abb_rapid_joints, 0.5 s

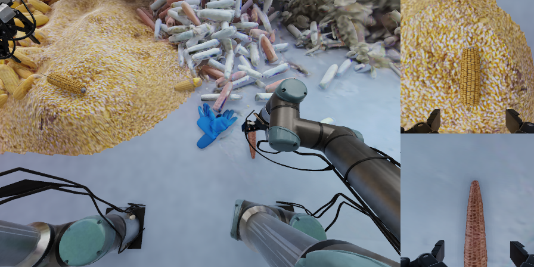R joints 76 -97 137 -129 -90 -11, 370 -259 70, -1 0 -100, 5 100 0, 88. L joints 102 -74 72 -90 -87 -58, 575 579 321, 2 7 -100, -94 34 1, 88. Camera 93 0 753, 38 -2 -93, -1 -100 1
T_ROB_R: MoveAbsJ [76.4,-97.0,136.6,-129.4,-90.0,-10.9], vmax, fine, tool0;
T_ROB_R: g_MoveTo 87.6;
T_ROB_L: MoveAbsJ [101.9,-73.9,72.4,-90.5,-86.6,-57.9], vmax, fine, tool0;
T_ROB_L: g_MoveTo 87.6;

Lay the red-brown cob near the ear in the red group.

T_ROB_R: MoveAbsJ [76.9,-92.1,139.2,-136.9,-90.5,-10.9], vmax, fine, tool0;
T_ROB_R: g_MoveTo 62.2;
T_ROB_L: g_MoveTo 87.2;
